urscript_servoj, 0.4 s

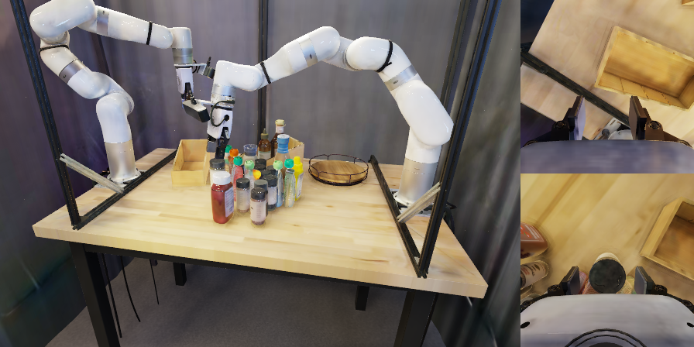R joints -8 39 15 102 -4 54 -35, -53 141 154, -14 16 -98, 77 64 0, 70. L joints 16 -42 24 36 16 75 -3, 215 344 258, 0 1 -100, -82 -57 0, 47. Camera -1010 -186 502, 91 16 -39, 17 -98 0
servoj([-0.1445, 0.6772, 0.2647, 1.7788, -0.0636, 0.9380, -0.6151]) # right
rq_move(54) # right
servoj([0.2718, -0.7294, 0.4274, 0.6368, 0.2849, 1.3156, -0.0571]) # left
rq_move(120) # left

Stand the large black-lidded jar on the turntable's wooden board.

servoj([-0.1432, 0.6867, 0.2646, 1.7806, -0.0646, 0.9358, -0.6166]) # right
rq_move(51) # right
rq_move(119) # left
